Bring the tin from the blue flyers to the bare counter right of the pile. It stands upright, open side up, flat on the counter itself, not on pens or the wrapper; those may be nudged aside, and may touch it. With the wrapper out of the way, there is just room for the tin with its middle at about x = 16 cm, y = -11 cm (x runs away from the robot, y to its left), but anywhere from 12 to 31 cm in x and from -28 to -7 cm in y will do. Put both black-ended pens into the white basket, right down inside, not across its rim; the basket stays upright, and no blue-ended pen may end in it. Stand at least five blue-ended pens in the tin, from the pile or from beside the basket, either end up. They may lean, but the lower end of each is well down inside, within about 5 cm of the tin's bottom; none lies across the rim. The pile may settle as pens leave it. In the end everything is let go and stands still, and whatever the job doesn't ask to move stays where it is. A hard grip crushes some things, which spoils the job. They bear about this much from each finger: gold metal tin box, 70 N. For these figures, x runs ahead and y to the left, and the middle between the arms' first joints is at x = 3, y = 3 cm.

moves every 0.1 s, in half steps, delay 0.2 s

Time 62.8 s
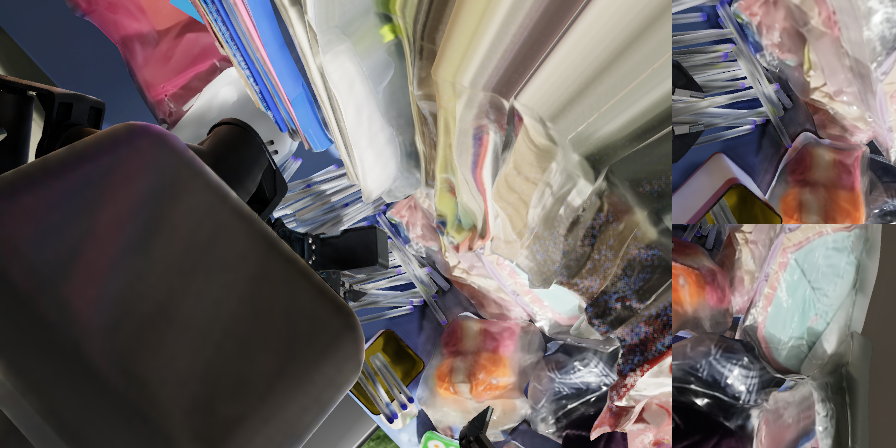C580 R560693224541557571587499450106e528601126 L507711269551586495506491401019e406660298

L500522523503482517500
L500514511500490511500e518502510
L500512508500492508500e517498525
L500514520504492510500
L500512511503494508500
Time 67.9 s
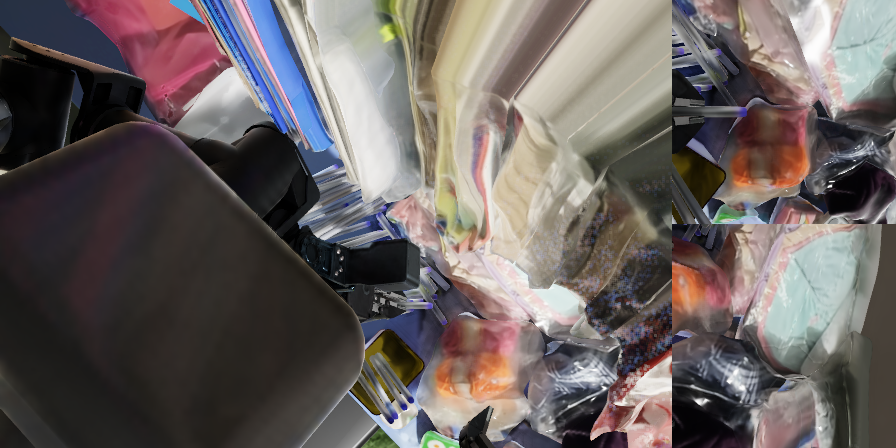C580 R560693224541557571587499450106e528601126 L520699258565573480488484402007e415658308

L515460462494526472493
L514462463493524470493
L513464465491524472493
L510468465493526473493
L510470470494526472493
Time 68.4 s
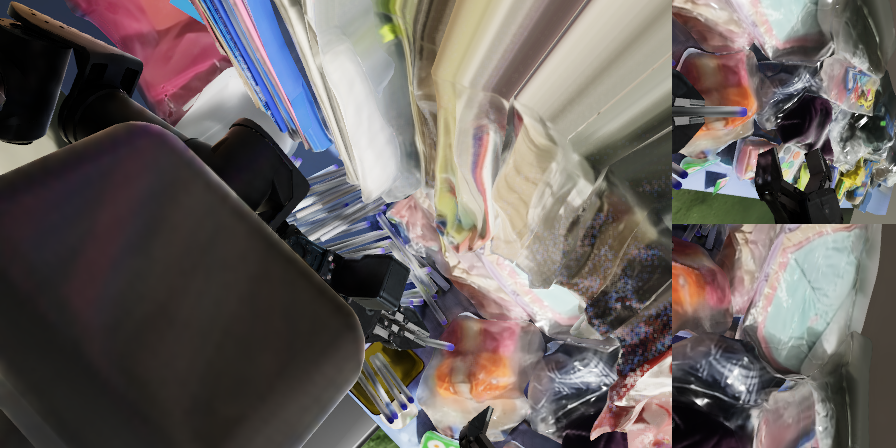C580 R560693224541557571587499450106e528601126 L525687248575551458461483409007e414654315

L507478473494524472493
L504486476494524475493e499500499
L497510480494524475493
L493528487493524473493
L480562497494518480493
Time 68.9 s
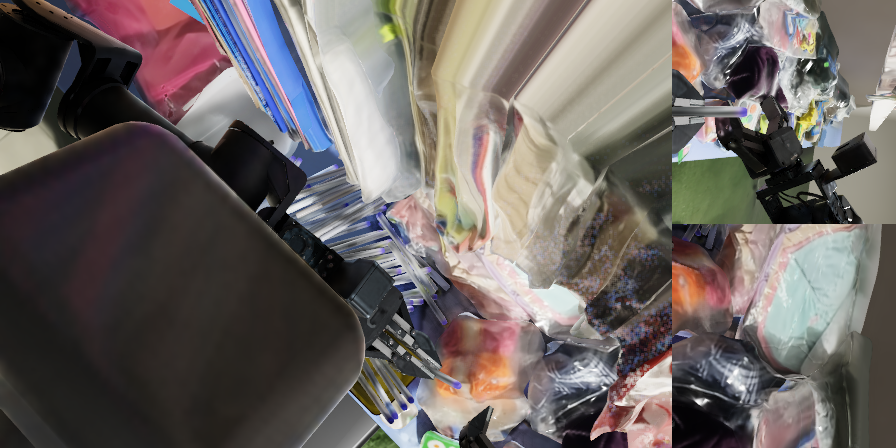C580 R560693224541557571587499450106e528601126 L527679240573527438438491422007e414653318

L479574507496512487493
L476572507499510493493
L484558507499508493493
L492534503
L496530501
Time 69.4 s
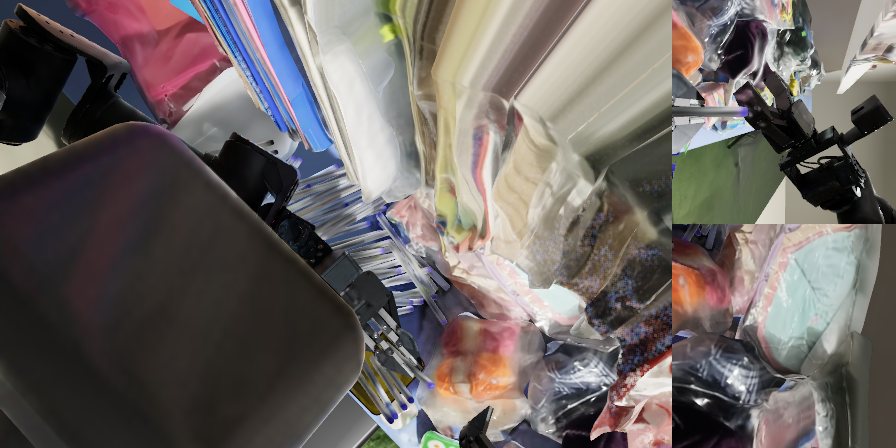C580 R560693224541557571587499450106e528601126 L523691240567512427426499432007e414655314

L497526500
L496532499
L496526499
L496520499500502500493
L497518500
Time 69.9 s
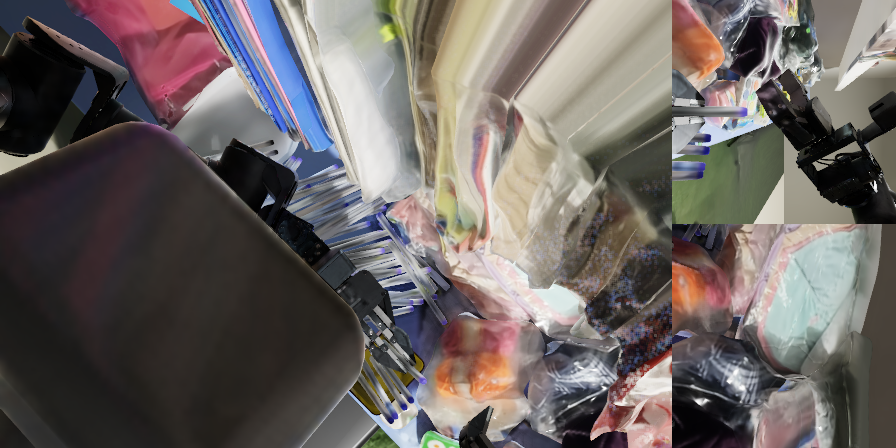C580 R560693224541557571587499450106e528601126 L522698240567511426426500433007e415656312

L497518500
L497518500
L499516499
L499512499
L497508497e497506489
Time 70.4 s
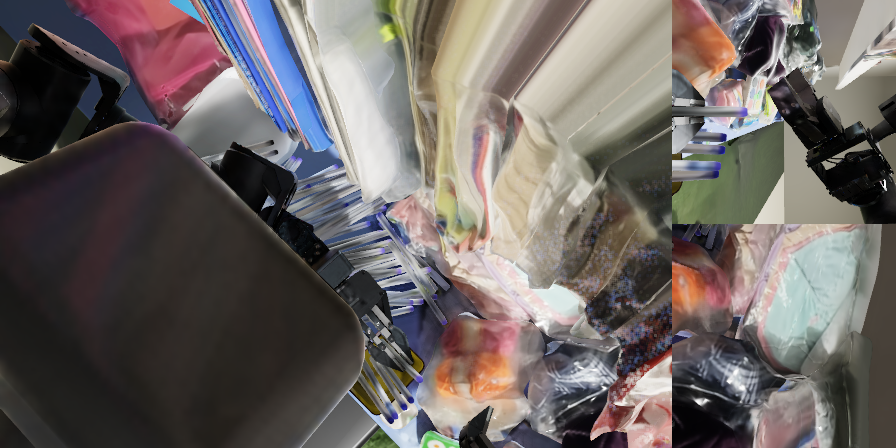C580 R560693224541557571587499450106e528601126 L521701240566511426425500433007e416657310

L497504497e496504490
L500504500
hold
hold
hold
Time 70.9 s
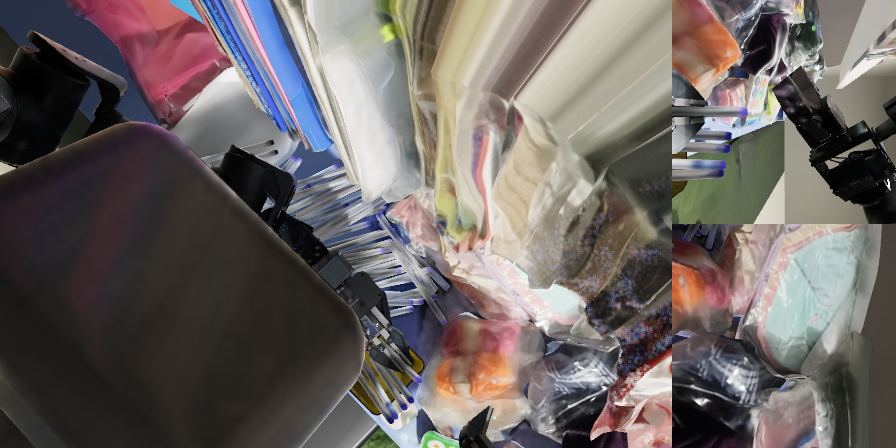C580 R560693224541557571587499450106e528601126 L521702240566511426425500434007e416658309

hold
L500500500500502500514
L500500500500502500511
L501500501499500499509
hold
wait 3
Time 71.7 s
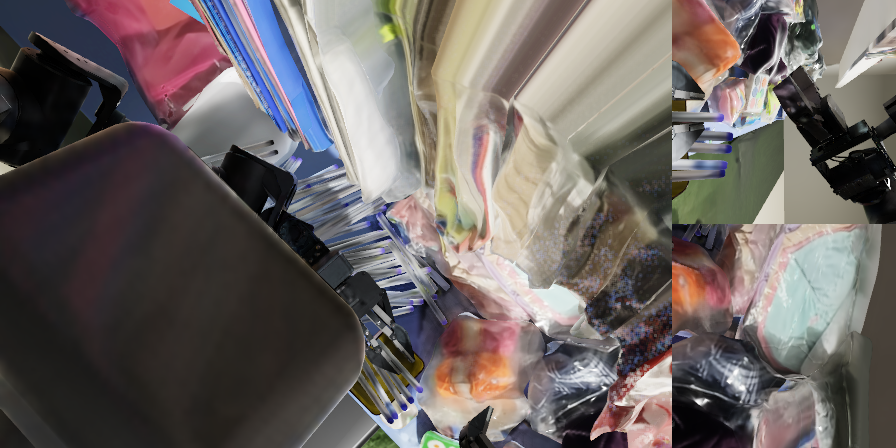C580 R560693224541557571587499450106e528601126 L521703240566511425425500434017e416658309

L485488524500500500533
L471476547500500500533
L476482544503500500523
L478480540501500499506
L476476541
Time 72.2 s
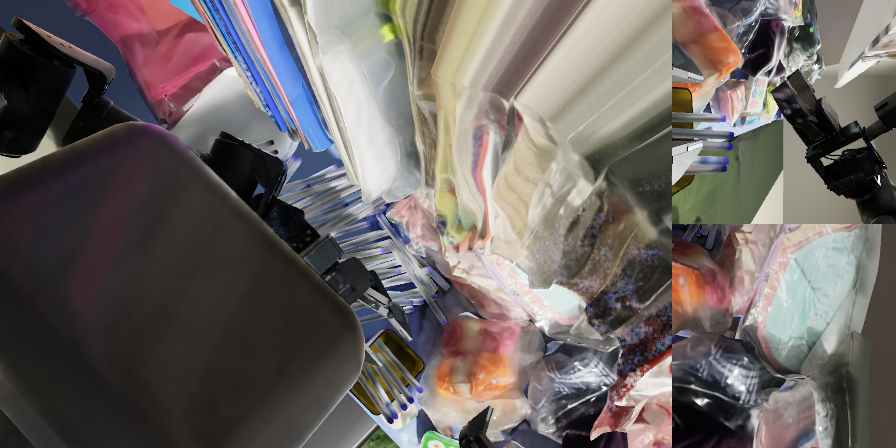C580 R560693224541557571587499450106e528601126 L518700245566511425425500434046e412656312

L476480544
L487486524
L489488520
L489486520
L489488523
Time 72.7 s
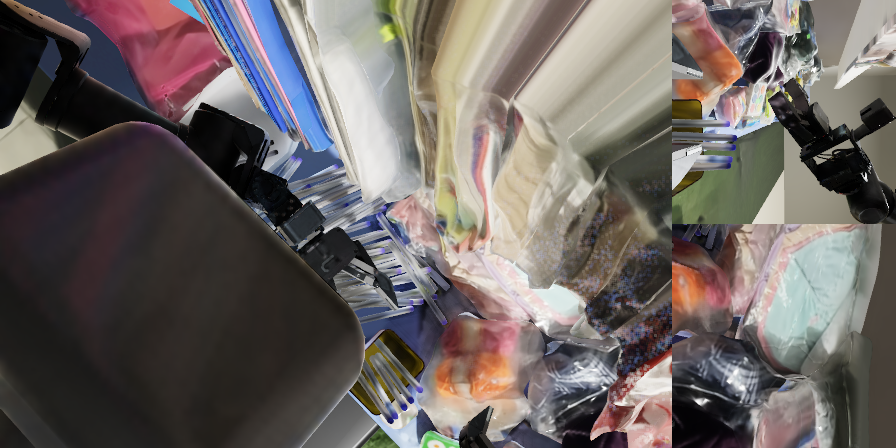C580 R560693224541557571587499450106e528601126 L513696253566511425425500434049e407651317

L490490518
L492492514
L493492513
L494492511
L494492511
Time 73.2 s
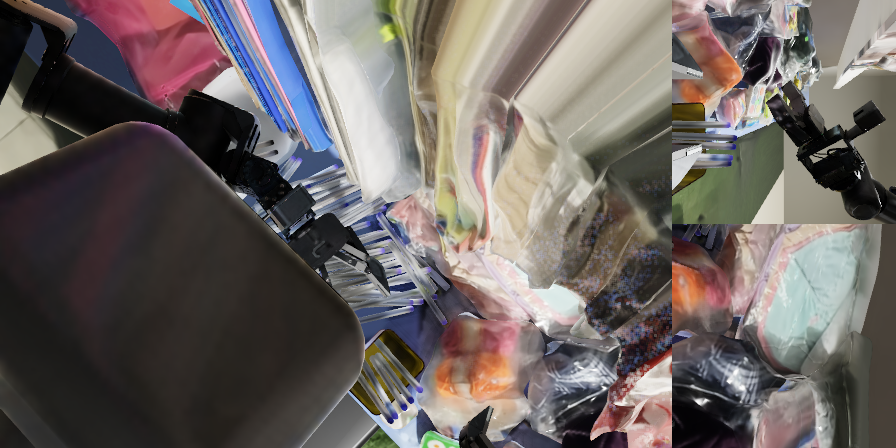C580 R560693224541557571587499450106e528601126 L510694258566511425425500434049e404649320

L494492511
L497494508e489498497
L499496504e491500494
hold
hold
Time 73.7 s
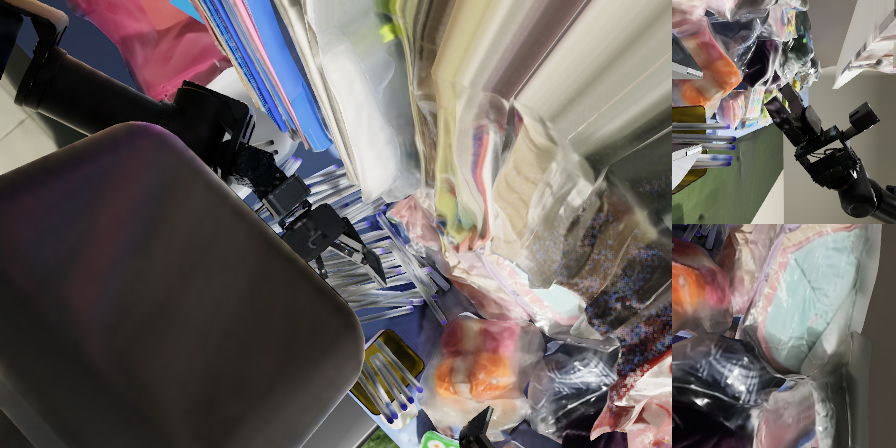C580 R560693224541557571587499450106e528601126 L509693260566511425425500434049e402648321

hold
hold
hold
hold
hold
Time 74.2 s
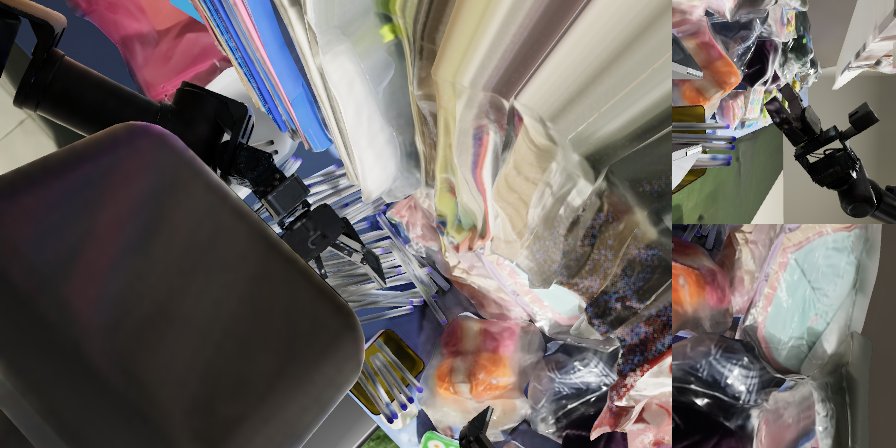C580 R560693224541557571587499450106e528601126 L509693260566511425425500434049e402648320

hold
hold
hold
hold
hold
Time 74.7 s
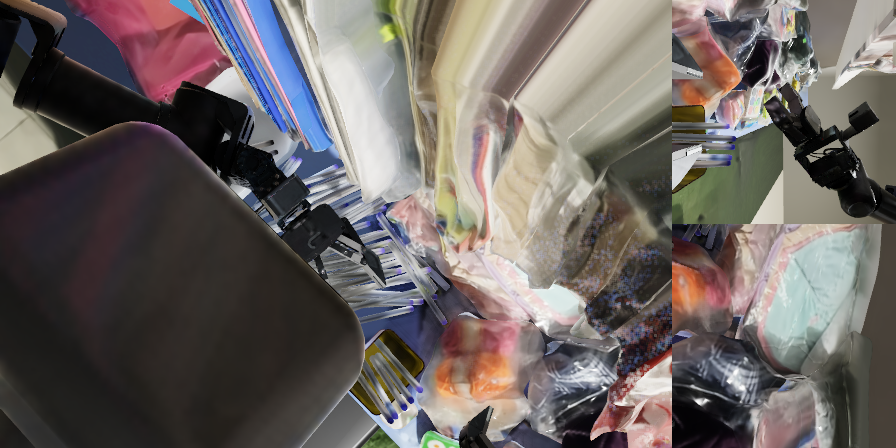C580 R560693224541557571587499450106e528601126 L509693260566511425425500434049e402648320

hold
hold
hold
hold
hold
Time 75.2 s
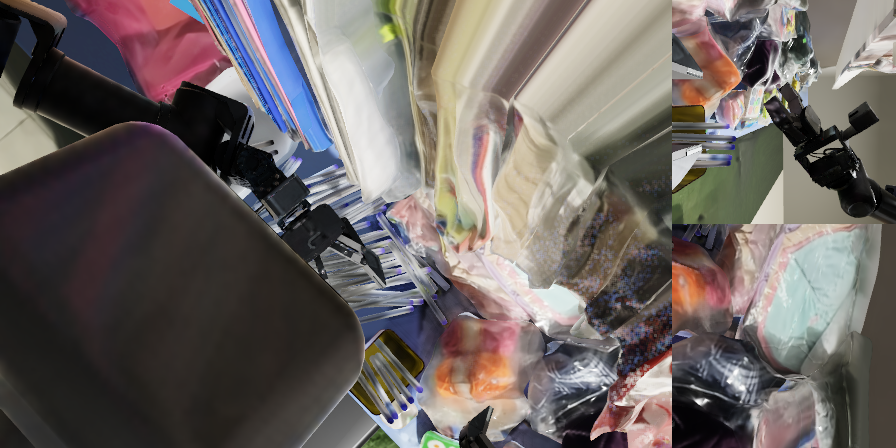C580 R560693224541557571587499450106e528601126 L509693260566511425425500434049e402648320

done
